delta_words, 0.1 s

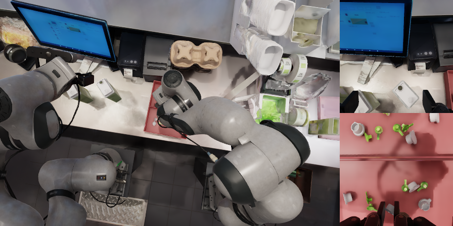R 13 1068 200, 0 100 0, -98 1 20, 17. L -321 709 218, 5 89 46, 99 3 -16, 89. Camera 1104, 0 99 11, 100 0 0

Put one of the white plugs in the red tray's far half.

R left 5 down 13 away 8 tipleft 1 close 16
